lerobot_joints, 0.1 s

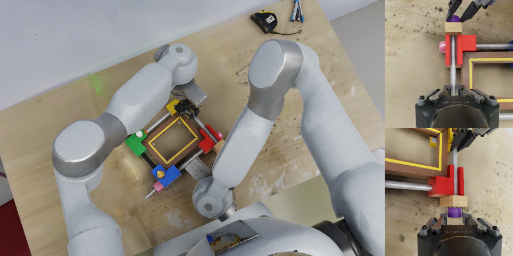R joints 6 86 -110 110 136 17 86, 271 -127 48, 38 -38 -84, 23 -84 49, 30. L joints -1 -89 78 -53 0 -19 68, 418 -91 46, -25 -7 -97, -27 96 0, 13. Camera 145 41 1239, 20 -9 -98, -42 -91 0
{"right_j1.pos": 5.9, "right_j2.pos": 85.6, "right_j3.pos": -109.5, "right_j4.pos": 109.6, "right_j5.pos": 136.0, "right_j6.pos": 17.4, "right_j7.pos": 85.7, "right_grip.pos": 30, "left_j1.pos": -1.2, "left_j2.pos": -89.5, "left_j3.pos": 77.7, "left_j4.pos": -52.5, "left_j5.pos": -0.3, "left_j6.pos": -18.9, "left_j7.pos": 67.6, "left_grip.pos": 13}

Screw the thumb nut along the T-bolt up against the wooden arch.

{"right_j1.pos": 8.6, "right_j2.pos": 79.7, "right_j3.pos": -110.0, "right_j4.pos": 114.3, "right_j5.pos": 133.5, "right_j6.pos": 17.7, "right_j7.pos": 79.0, "right_grip.pos": 20, "left_j1.pos": -1.2, "left_j2.pos": -89.5, "left_j3.pos": 77.7, "left_j4.pos": -52.5, "left_j5.pos": -0.3, "left_j6.pos": -18.9, "left_j7.pos": 67.6, "left_grip.pos": 0}
